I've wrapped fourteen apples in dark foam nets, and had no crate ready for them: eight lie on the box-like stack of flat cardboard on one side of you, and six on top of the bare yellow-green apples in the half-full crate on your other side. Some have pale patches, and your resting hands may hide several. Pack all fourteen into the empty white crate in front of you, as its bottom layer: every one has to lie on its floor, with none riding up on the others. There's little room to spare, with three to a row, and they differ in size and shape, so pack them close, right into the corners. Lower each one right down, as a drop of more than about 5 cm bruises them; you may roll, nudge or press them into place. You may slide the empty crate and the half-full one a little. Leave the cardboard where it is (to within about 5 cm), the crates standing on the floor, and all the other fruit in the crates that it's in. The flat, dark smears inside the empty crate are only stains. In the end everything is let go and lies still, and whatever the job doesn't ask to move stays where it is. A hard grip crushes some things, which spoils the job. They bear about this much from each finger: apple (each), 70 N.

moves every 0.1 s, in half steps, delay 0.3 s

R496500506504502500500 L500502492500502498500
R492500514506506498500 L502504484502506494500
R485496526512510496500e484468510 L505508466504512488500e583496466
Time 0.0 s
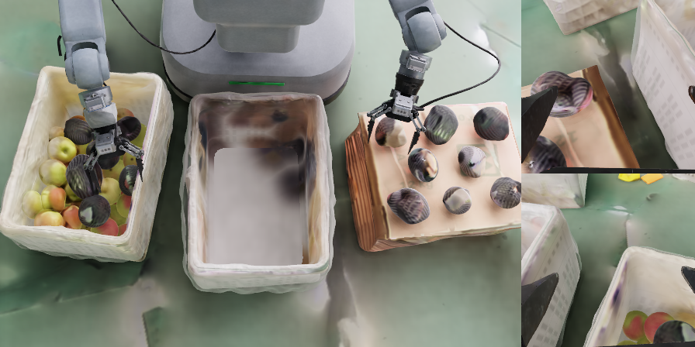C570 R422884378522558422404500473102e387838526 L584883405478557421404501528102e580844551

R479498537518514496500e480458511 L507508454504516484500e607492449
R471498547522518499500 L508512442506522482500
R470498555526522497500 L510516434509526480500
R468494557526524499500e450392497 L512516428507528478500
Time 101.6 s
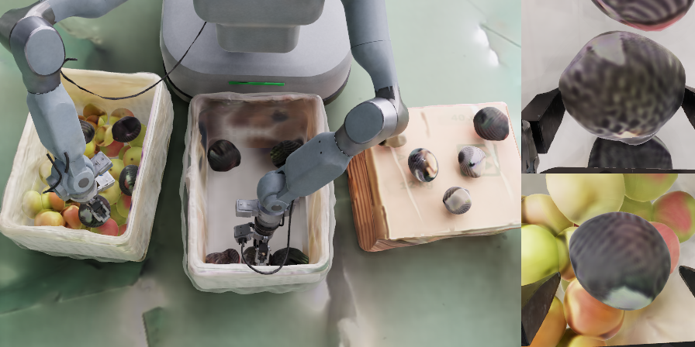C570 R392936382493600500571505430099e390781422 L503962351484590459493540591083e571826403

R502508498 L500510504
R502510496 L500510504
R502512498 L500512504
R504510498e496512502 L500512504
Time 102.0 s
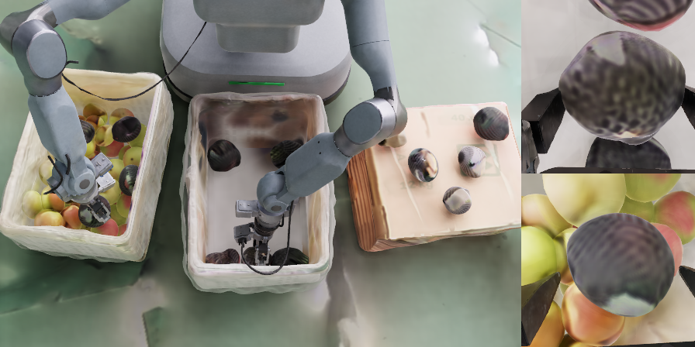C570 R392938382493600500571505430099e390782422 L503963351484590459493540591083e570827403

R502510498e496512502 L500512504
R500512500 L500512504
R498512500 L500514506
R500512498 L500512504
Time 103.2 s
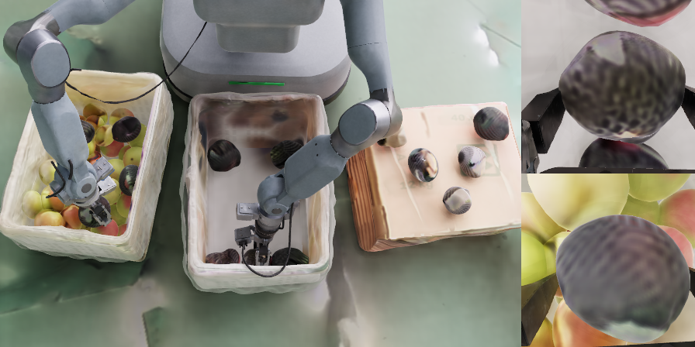C570 R391945382493600500571505430099e391788420 L504968350484590459493540591083e568830404

R504502498 L502506500
R504500498 L500508502
R504500498 L498512504
R504500498 L498512504
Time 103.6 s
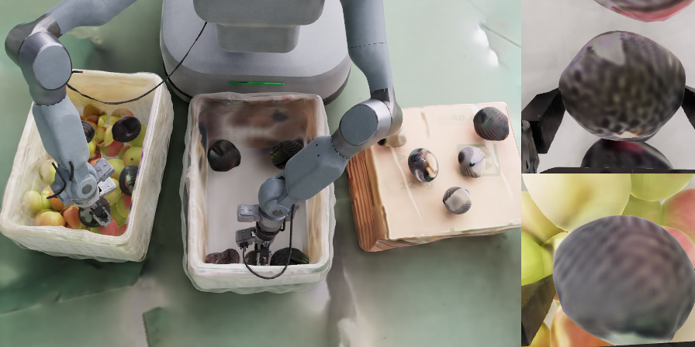C570 R391946382493600500571505430099e391789420 L504969349484590459494540591083e569832405

R500500500 L500500500
L500500500
hold
hold
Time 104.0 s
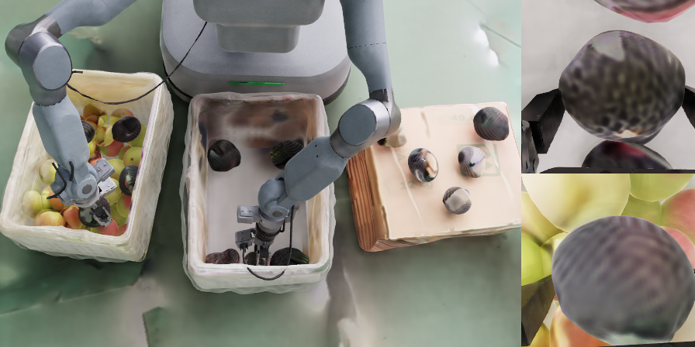C570 R391946382493600500571505430099e391789420 L504970349484590459493540591083e568832405

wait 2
R500494500 L500502502500500500514
R500490500 L500502502500500500510
R502492500500500500494 L500500502500500500508
R500498504500500500494
R500500504500500500488
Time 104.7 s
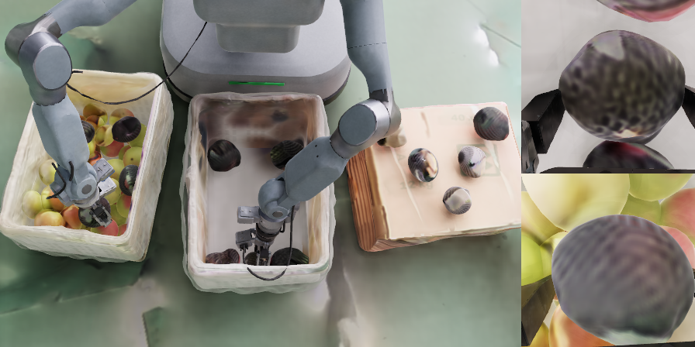C570 R391946381493600500571505430099e391789420 L504970349484590459494540591087e568832405

R500500502500500500488
R500500502500500500488
R500500502502500500488
R500500502500500500494
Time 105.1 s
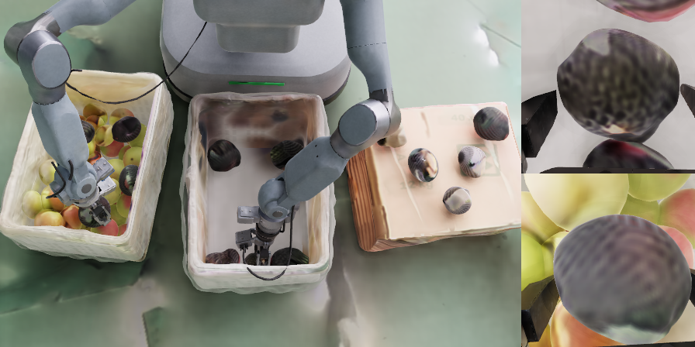C570 R391945381493600500571505430090e391788420 L504970349484590459494540591092e568832405

R498500502500500500494
R500496502500500500494 L502478506
R500492502500500500504 L504456510
R500488502 L500434510
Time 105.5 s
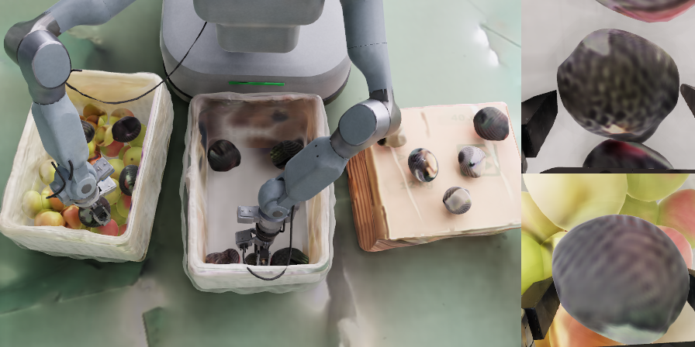C570 R391945381493600500571504430087e391788420 L504970349484590459494541591092e569832405

R500488498 L498426512
R500486496 L496422514
R502490496 L496448510
R502484498 L494448504
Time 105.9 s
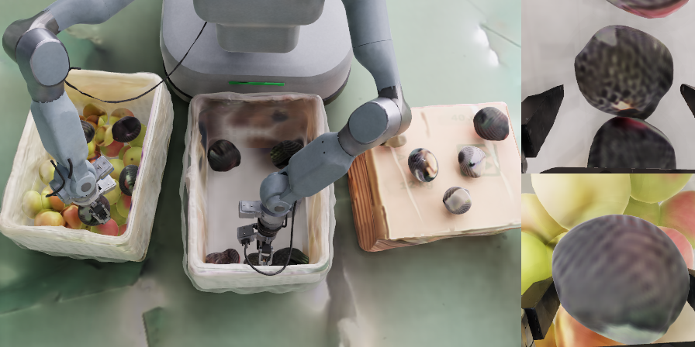C570 R391944382493600500571505430087e390787421 L506961351485590459494541591092e573826404

R502474498 L498438504
R502468496 L496422498
R504478496 L492446500
R508448492502500498500 L494430500500500504500e508436490
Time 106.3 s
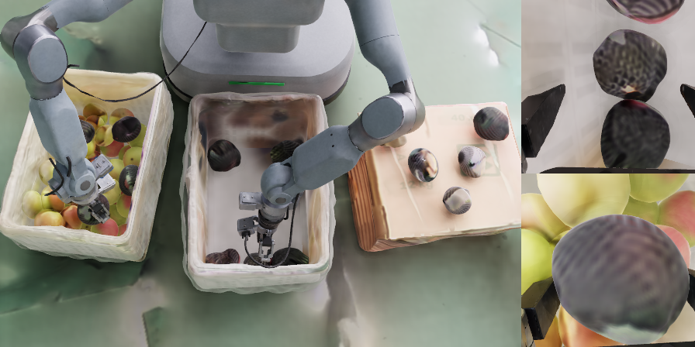C570 R391941382493600500571505430087e390785422 L506950353485590459494540591092e579818403

R512410490504500496500 L498402500e514412490
R523386469506500492500e481444538 L496374490
R531386463512500488500e487456528 L494378498500502502500
R531402459510500486500 L492412502
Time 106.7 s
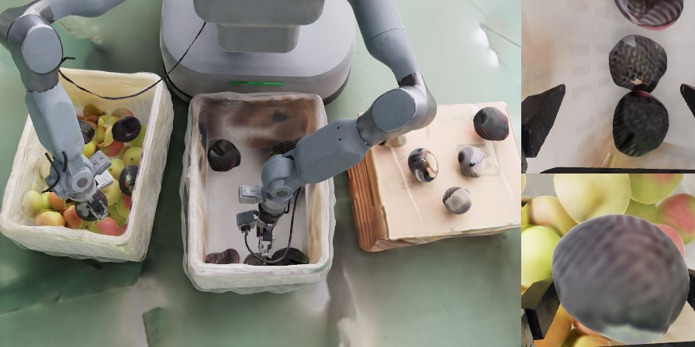C570 R391933382493600502571506430087e388779424 L505936353484590460492540591092e583808402

R521416457506500490500 L496444500e496438500
R517426466506500492500 L498464504e484442498
R513450472502500494500 L500472498
R513450472502500494500e498496504 L502488496
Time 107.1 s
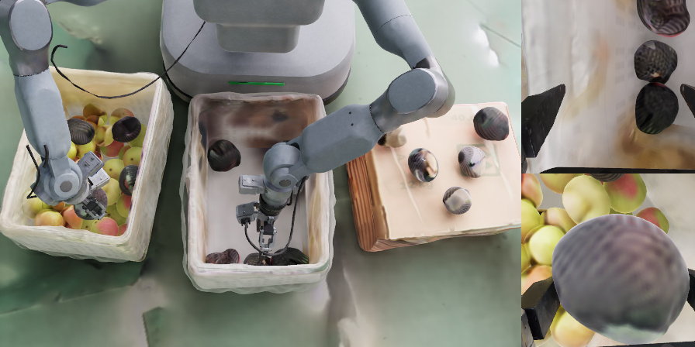C570 R397911378502599512571507430087e387770429 L505915352482590460492539592092e587792402

R515446478506500494500e498500504 Le474468495
R517444470504502492500 Le464458493
R513454474504500494500 L504498494
R509464478 L506500496
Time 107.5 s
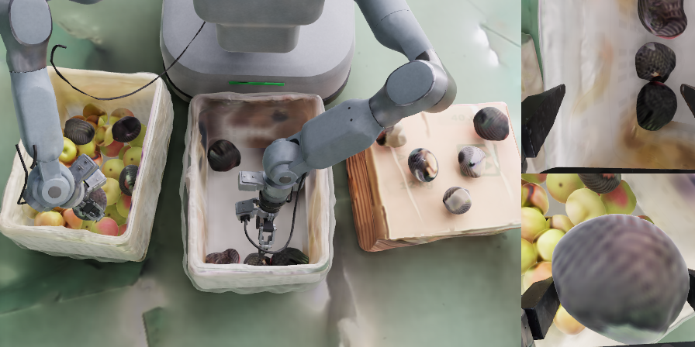C570 R399900375506598517572508431087e388768429 L504912353482590460492539592092e585785401

R511470480500500496500e494506504 Le472472497
R510474484e488514508 Le464462495
R508480486500502496500 L502496494
R508484490 L504498496
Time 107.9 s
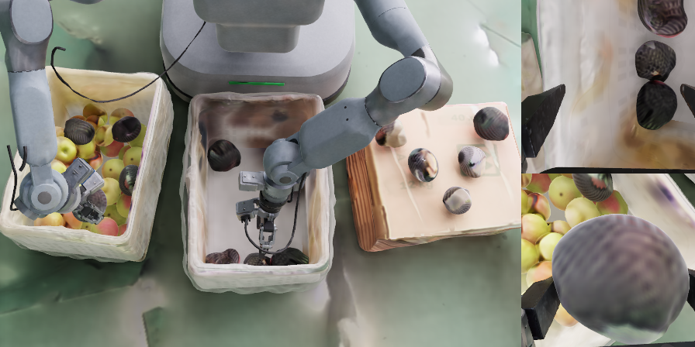C570 R401894372508598520572508431087e388767429 L505912352482590460493540592092e581782401

R506486490502500498500
R508484490e494512502 Le476476499
R506484488e490516506 Le474476499
R508488490500500496500
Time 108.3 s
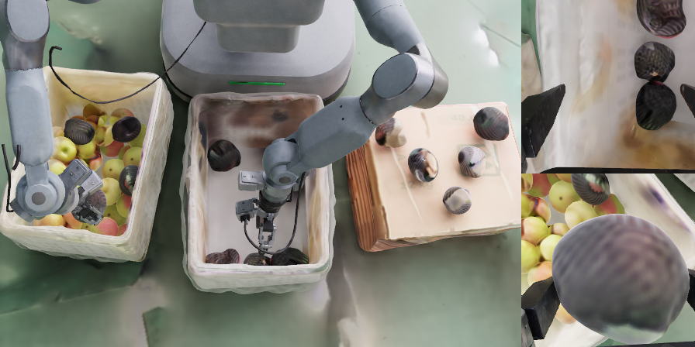C570 R402891371510597521571508430087e387768430 L505911352482590460493540591092e578778400

R506492492
R502496492
R504496492
R506496494
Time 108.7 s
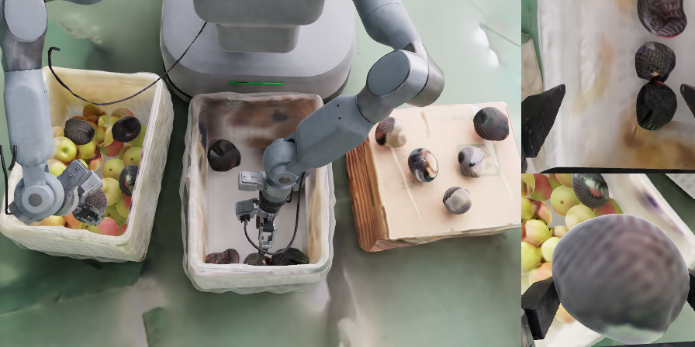C570 R402888370511597523571508431087e386770430 L505911352482590459493540591092e575776400

R506496494
R506496494
R504496496
hold
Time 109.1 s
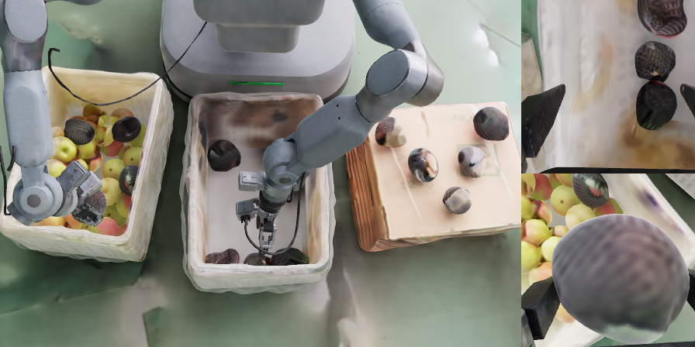C570 R402888370511597523571508431087e386770430 L505911352482590459493540591092e575775400

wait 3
R512498504500502500490 L504492510500496500500
R524498511 L505484520498494502500
R547496523502506500490 L507470542498488506500
R561494534502508500490 L510460558496482508500
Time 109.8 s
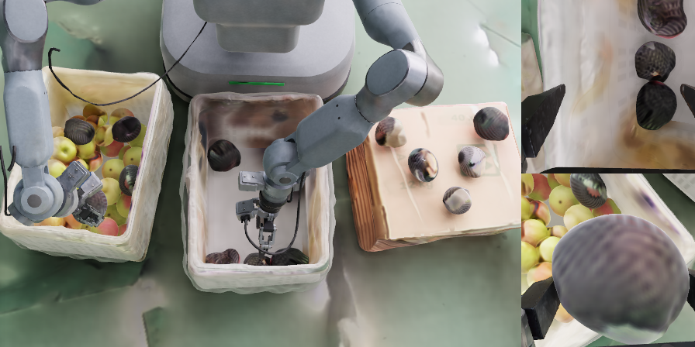C570 R403888369511597522571507430087e386770430 L505911352483590459492540591092e576775401

R549494529504504500490 L505466552498488506500e514472512
R549496531504504500490e494498510 L502468556498490506500e506466512
R557496532504508502490e494496508 L513458552494486506500
R573492536502508500490 L514458566496484508500
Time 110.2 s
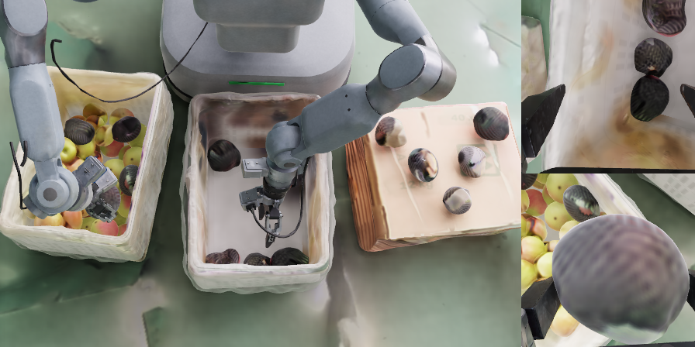C570 R412886373512597522568508428087e386767431 L507905358484588455481542589092e581773403

R549494527 L505470550498490508500
R549494527502504500490 L507474548500490508500e508474512
R559496530504508500490 L517470548500484510500e512472514
R573494536504506500490 L522466557498484510500
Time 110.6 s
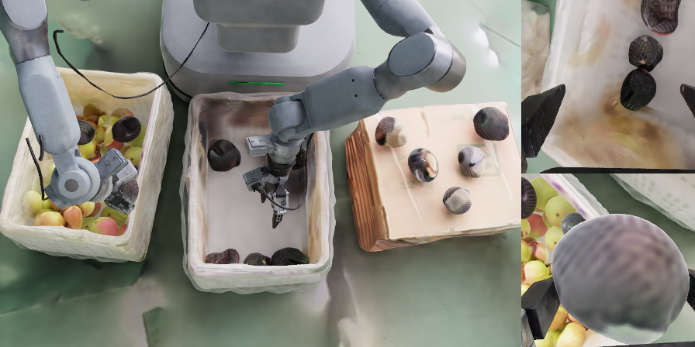C570 R423885379512596523564510424087e386766432 L510897368485585449470545584092e585769405

R549496525 L517478542500488506500
R549498525504504500490 L521490539502488508500
R557500528504508502490 L531490535502484512500
R571500534504506502490 L543496545506482512500
